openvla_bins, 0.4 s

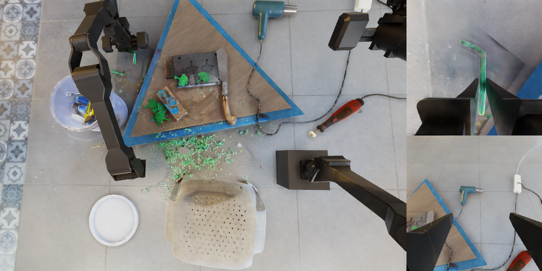R 351 -250 400, 1 -68 73, 100 -3 -4, 86. L -314 -378 809, 5 3 100, 100 -9 -4, 8. Camera 797, -5 -10 -99

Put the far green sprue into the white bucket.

128 128 128 128 128 128 255 127 156 65 135 125 144 0
